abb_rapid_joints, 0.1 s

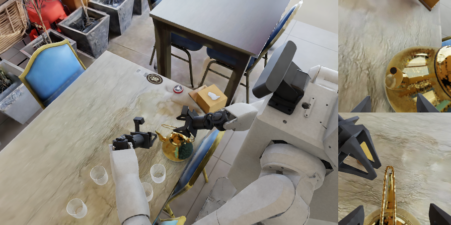R joints 2 -34 43 134 -47 -40 -50, 426 -38 226, 83 24 -50, 29 -96 2, 60. L joints 43 44 -65 -90 44 36 53, 522 36 140, -17 -77 -61, -90 -13 42, 42. Camera 131 499 1236, 30 -47 -83, -85 -53 -1
T_ROB_R: MoveAbsJ [1.7,-34.3,42.5,134.4,-47.1,-39.7,-50.3], vmax, fine, tool0;
T_ROB_R: g_MoveTo 60.0;
T_ROB_L: MoveAbsJ [42.8,44.4,-65.0,-90.4,43.8,36.0,52.9], vmax, fine, tool0;
T_ROB_L: g_MoveTo 41.8;

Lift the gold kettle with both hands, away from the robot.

T_ROB_R: MoveAbsJ [2.7,-34.2,42.8,133.4,-46.6,-38.6,-49.2], vmax, fine, tool0;
T_ROB_R: g_MoveTo 61.2;
T_ROB_L: MoveAbsJ [42.0,43.0,-65.2,-90.4,43.9,36.3,51.4], vmax, fine, tool0;
T_ROB_L: g_MoveTo 42.1;
